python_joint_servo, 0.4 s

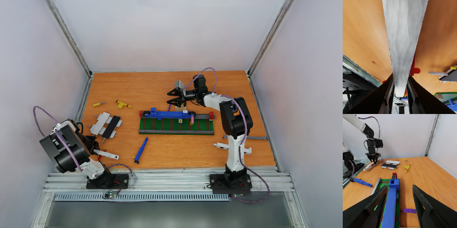R joints 19 119 77 10 -67 -28, 411 0 157, 1 98 -21, 100 -2 -4, 50. L joints 39 86 42 -58 9 -36, 148 391 26, -8 -26 -96, 97 -24 -1, 20. Camera -173 -9 944, 52 0 -85, 0 -100 0
right.servo_j([0.327, 2.070, 1.338, 0.171, -1.170, -0.497])
right.gripper.move(0.050)
left.servo_j([0.685, 1.510, 0.741, -1.019, 0.159, -0.625])
left.gripper.move(0.020)

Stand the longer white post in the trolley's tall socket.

right.servo_j([0.369, 1.878, 1.166, 0.064, -1.146, -0.224])
left.servo_j([0.580, 1.425, 0.946, -1.170, 0.083, -0.592])
left.gripper.move(0.008)
